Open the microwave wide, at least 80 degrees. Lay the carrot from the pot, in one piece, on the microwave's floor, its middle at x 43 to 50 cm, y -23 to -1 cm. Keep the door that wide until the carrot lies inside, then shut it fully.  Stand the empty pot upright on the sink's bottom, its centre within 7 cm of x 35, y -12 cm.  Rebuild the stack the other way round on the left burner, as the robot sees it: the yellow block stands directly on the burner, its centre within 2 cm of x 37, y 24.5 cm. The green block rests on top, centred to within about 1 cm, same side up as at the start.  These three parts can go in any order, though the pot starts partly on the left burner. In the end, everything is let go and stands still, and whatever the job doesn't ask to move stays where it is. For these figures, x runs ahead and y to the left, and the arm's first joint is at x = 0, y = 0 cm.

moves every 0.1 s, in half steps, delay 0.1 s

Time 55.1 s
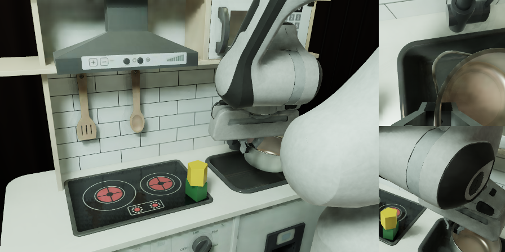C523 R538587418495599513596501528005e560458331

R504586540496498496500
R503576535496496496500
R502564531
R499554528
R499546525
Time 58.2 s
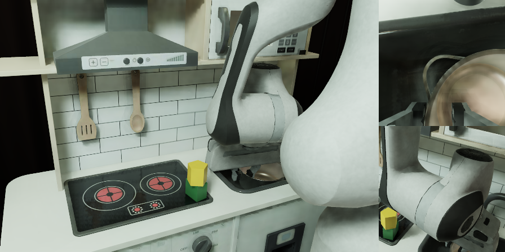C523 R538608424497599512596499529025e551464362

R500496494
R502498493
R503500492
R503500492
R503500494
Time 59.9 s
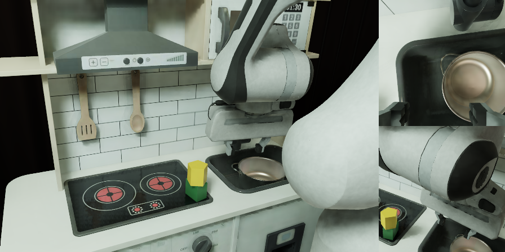C523 R536585418496600506595503530060e560458333

R450438429500504494500
R443470433499504493500
R438488437499504493500
R433498440499506496500
R452502460500506497500
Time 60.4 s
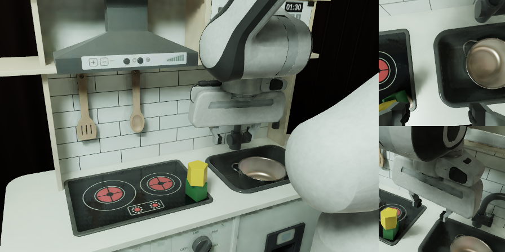C523 R525574404496600503595502531060e568461312

R454502463500506497500
R457502466500506497500
R456502465502506496500
R457500466502506496500
R464500473502506496500
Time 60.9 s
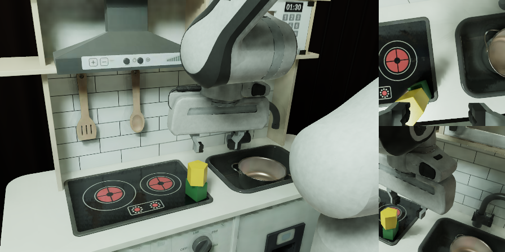C523 R515575396497600501595503531060e569461310

R472498479503506497500
R478498485503506497500
R482498490503506497500
R483498488503506497500
R483498491503506497500
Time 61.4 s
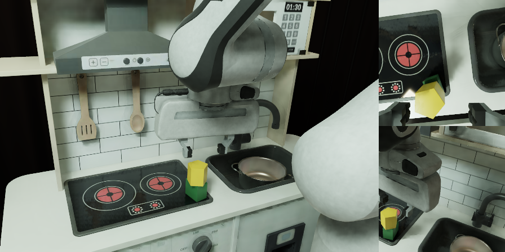C523 R511576392498600500595502531060e569461310

R482498490503506497500
R483498491503506497500
R487498495503506497500
R492498500504506499500
R494496503504506499500
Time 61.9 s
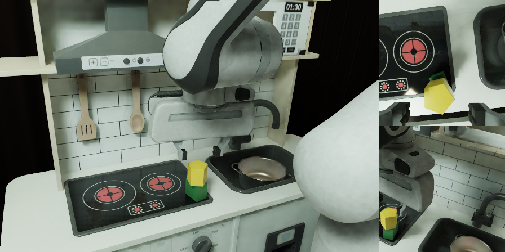C523 R508576389498600499595502530060e570461310

R496496504504506499500
R496496504504506499500
R496496504504506499500
R496496504504504499500
R498498504
R500498506
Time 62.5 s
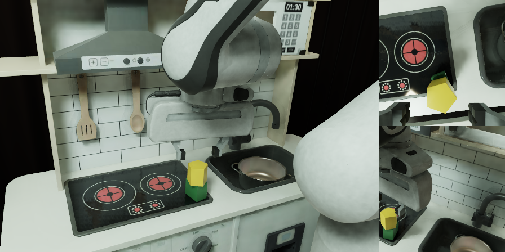C523 R508575389498600500596502529060e570461310

R501500507
R504500507
R504502507
R504502504
hold
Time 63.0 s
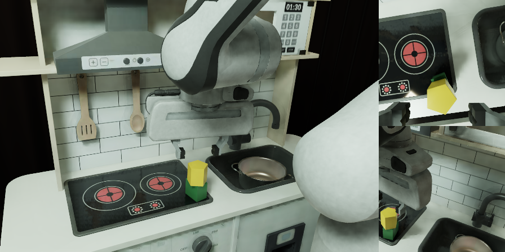C523 R508575390498600501596502528060e569461309

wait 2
R501514501
R503526500500496497500
R503538500
R503548500
R501544501
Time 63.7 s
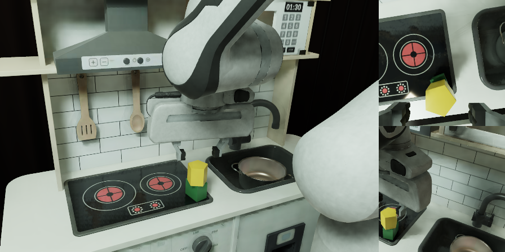C523 R508576390497600503596502528060e569461309

R500544503496496498500
R498542504494496497500
R498540504494496497500
R498536504494498497500
R498536504
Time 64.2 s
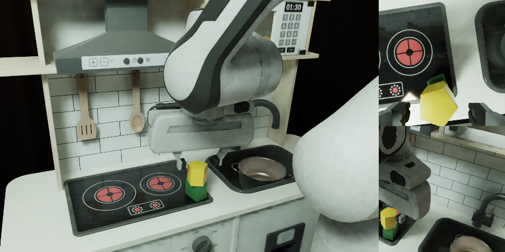C523 R508581389498600503596501529060e566460313

R498536504
R498538504
R498534504
R497528503
R499522501
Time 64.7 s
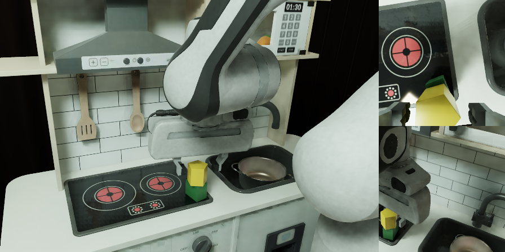C523 R508584390498600503596502528060e564459317

R497518503
R498516504
R498516504497498497495
R498516504497498497495
R498512504499498499493
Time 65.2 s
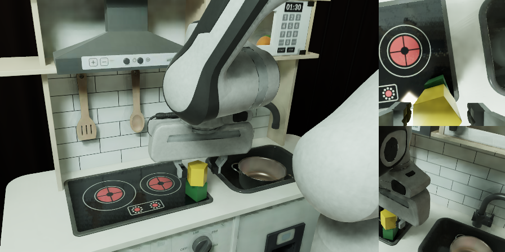C523 R508586389498600502596501529054e563459318

R496506504
R496500504
R496496504
R498494504
R500494503
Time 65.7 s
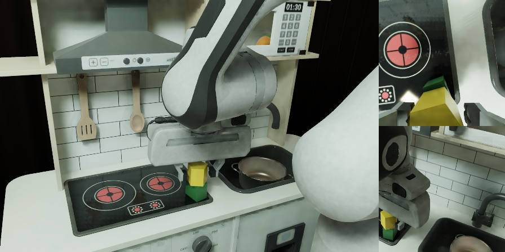C523 R508587390499600501596501530050e561458321

hold
hold
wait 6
R501498499500500500495
R501498499500500500495
R500498500500500500493
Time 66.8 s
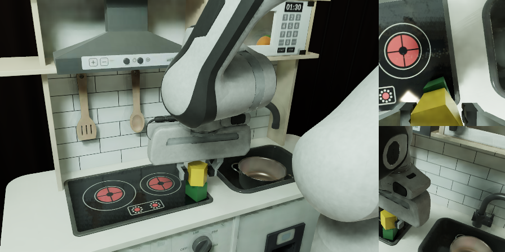C523 R508587390499600501596501530044e561458321

R500498500500500500493
R500498500500500500495
R500498500500500500493
R500498500500500500495
R500498500500500500495
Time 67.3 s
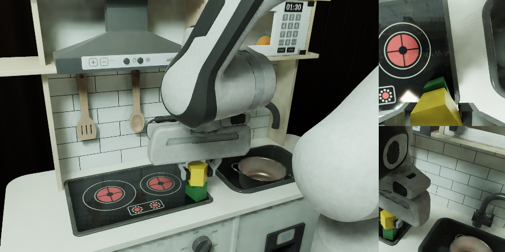C523 R508587390499600501595501530038e561458321

R500498500500500500506
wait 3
R496476498
R490454498
R460450499504494504500
R434456497507488507500
R411476487508482509500
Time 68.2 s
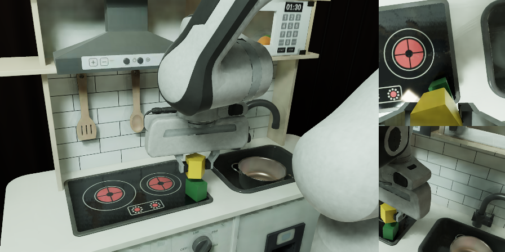C523 R506582391499600501595501531038e563459319

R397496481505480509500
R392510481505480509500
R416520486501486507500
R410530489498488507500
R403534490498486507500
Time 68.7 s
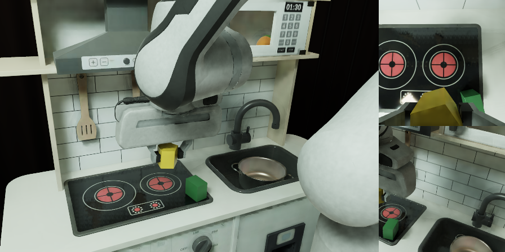C523 R492578390494600507590502543038e562459319

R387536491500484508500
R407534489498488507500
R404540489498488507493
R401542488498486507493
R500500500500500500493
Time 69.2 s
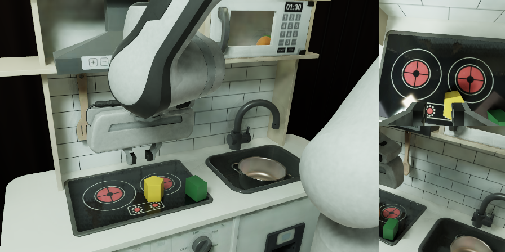C523 R478579389489599509586505551020e555458327

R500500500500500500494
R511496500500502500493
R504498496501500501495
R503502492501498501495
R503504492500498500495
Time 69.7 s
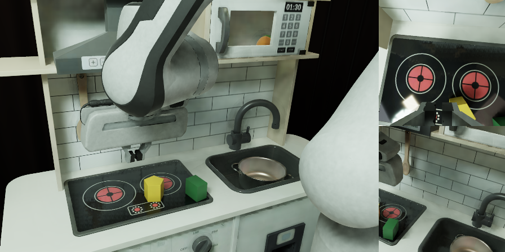C523 R476579390489599509585505552003e553458328

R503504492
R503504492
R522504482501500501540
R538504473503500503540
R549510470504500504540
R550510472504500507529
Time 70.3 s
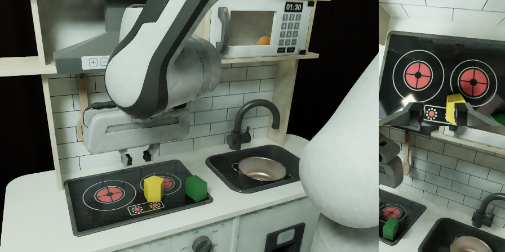C523 R479580389490599509585504552038e554458327

R545510474503502509514
R536510480503502509507
R525506485503502509500
R514508492503502509500
R510510496500502508500
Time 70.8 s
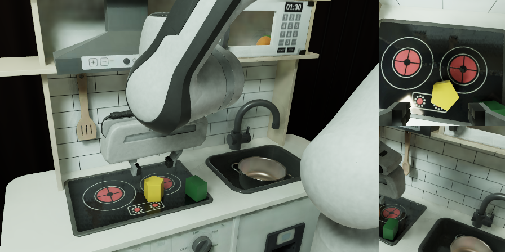C523 R486582386488599511585504553059e558458323

R507514499500502508500
R506518500498502507500
R504520502500502506500
R501520499
R497518497
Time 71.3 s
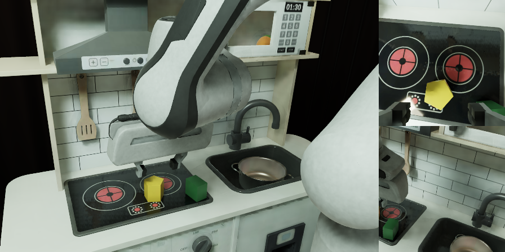C523 R488583387487598512585505553059e559458323

R496516498
R494514500
R494514500
R494514500
R493514498
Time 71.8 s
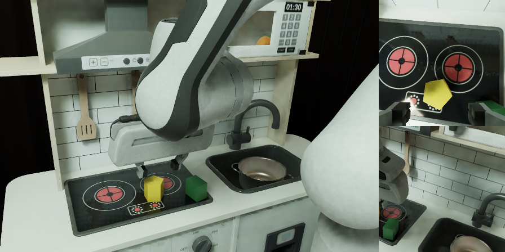C523 R488583387486598513585505552059e559458323

R494514497
R496510498
R496506501
R496500501
R496496501
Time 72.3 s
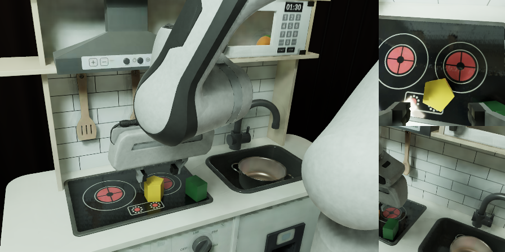C523 R488586386485598512585507552059e557458326

R494494503
R494494503
R497494503
R499496501
hold
hold
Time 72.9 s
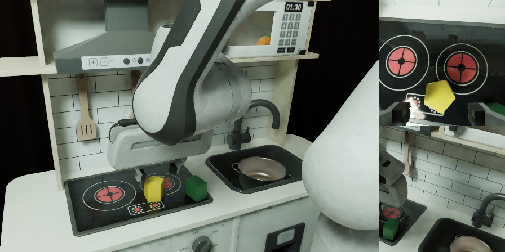C523 R488585387485598512585507552059e557458326

hold
R500500500500486500500
R499500499500472500500
R499502499500462500500
R499502499499456499500
R497504497499452499500
R496506498499452499500
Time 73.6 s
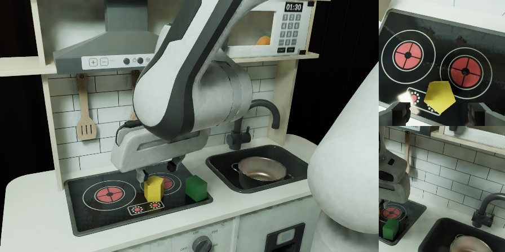C523 R488585387482598509573507568059e558458328

R493508498499452499500
R493512498499454499500
R492526500503468497500
R490538504506480495500
R490536504506490495500
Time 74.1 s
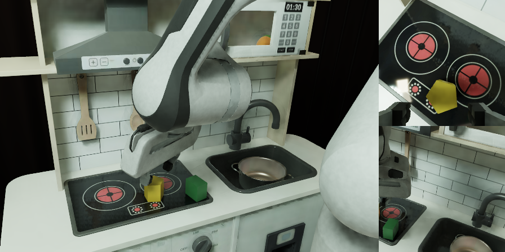C523 R488586387481598505551506586059e559458331

R491538505507494493500
R490536507509496495500
R489532505509496495500
R491528505507498496500
R491526505507500496500
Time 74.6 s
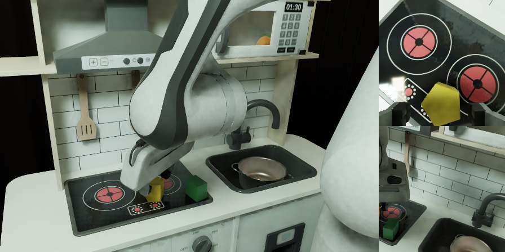C523 R487591387482598507548503588059e553458335

R493524507507502496500
R493524507507502496500
R493524507507502496500
R494520505506502497500
R493514504
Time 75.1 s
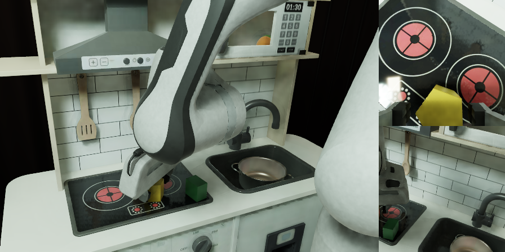C523 R486595388484598510548499588059e549459338

R494510503
R493506501
R493504501503500500495
R494504500503500500495
R494506500501500501493
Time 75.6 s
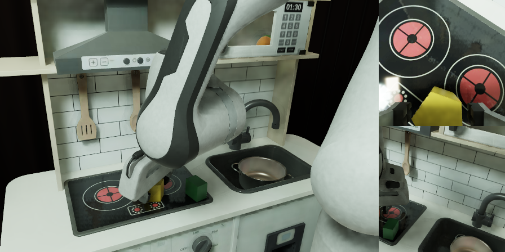C523 R486595388485598511548497588053e547459339

R497506500
R497504500
hold
hold
hold
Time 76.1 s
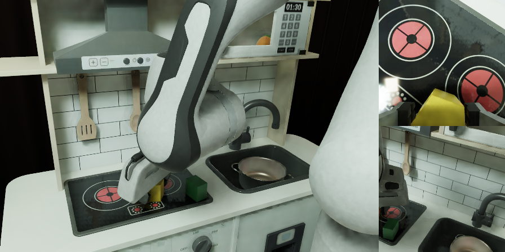C523 R486596388485598512548497588050e546459340

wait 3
R501498499500500500495
R501498499500500500495
R501498499500500500493
R501498499500500500493
R501498499500500500495
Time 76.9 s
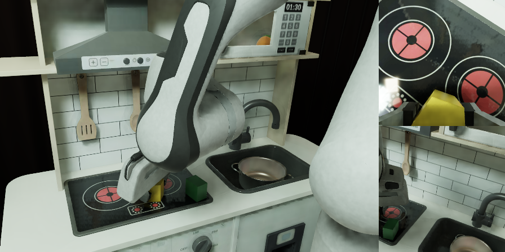C523 R485596388484598512548497588040e546459340

R501498499500500500493
R501498499500500500495
R501498499500500500495
R501498499500500500506
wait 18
R497474500
R492450500
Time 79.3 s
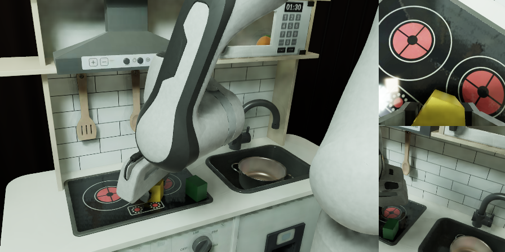C523 R485596388485598511548498588038e546459339

R463440499500494500500
R435438498501490501500
R431452499501490501500
R417470499501488501500
R407486500500488500500
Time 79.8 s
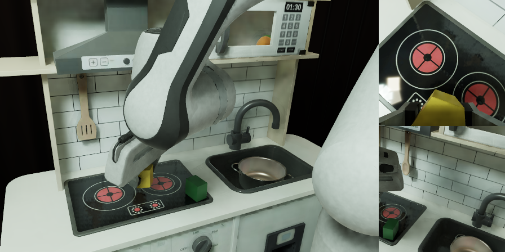C523 R479587387484598511544497590038e552458334

R405494501499488499500
R412520506497490497500
R425544510497492497500
R439560514499496496500
R453570517
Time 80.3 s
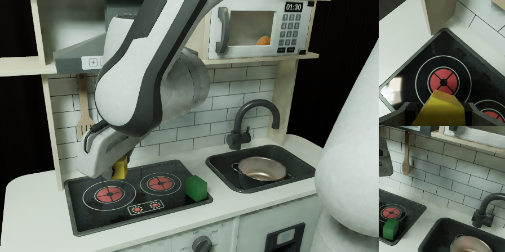C523 R467583386482598510537497593038e549458335

R461568517
R468562516
R473552518
R477546516
R480542516
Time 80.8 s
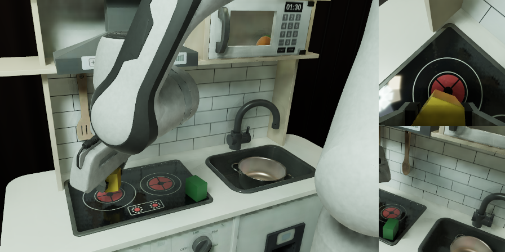C523 R464590386483598510536497593038e542460341

R481538518
R484538518
R484540518
R484538518
R483534516
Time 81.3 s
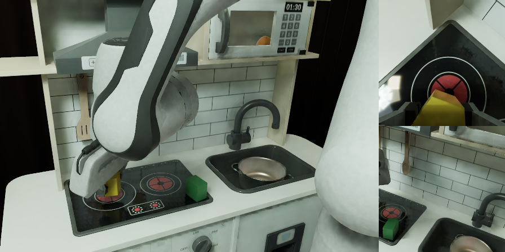C523 R464592385484598510536497593038e540461342

R483532516499502501527
R483528516499502501527
R483526516500502500518
R481526515
R484528512
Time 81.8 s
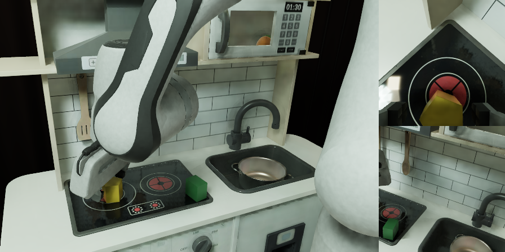C523 R464593386483598510536496593065e538461344

R493528507
R499526501
R500516497
R502506496
R502496496
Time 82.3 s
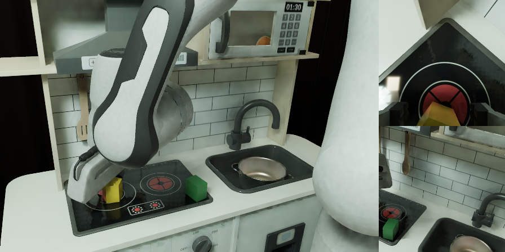C523 R462597388484598510537497593063e534463348

R502490496
R502490496
R503490497
R503492497
R504492499
R504492499
R504492499
R506492497
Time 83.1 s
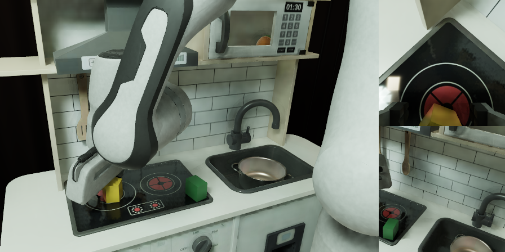C523 R461597388484598510537497593063e534463348

R506494497
R507498496
R509500495
R509502495
R507502496
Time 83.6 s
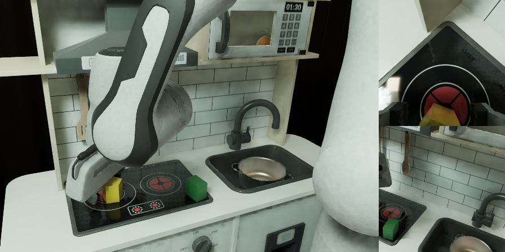C523 R461596388483598510537497593063e535463347

R504500499
hold
hold
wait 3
R507482496
R514462492
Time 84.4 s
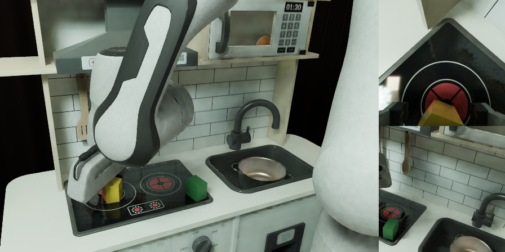C523 R462596388484598510537497593063e536462346

R526440489
R534424487
R557430490497508500495
R578446495496518498495
R595468502493526498493
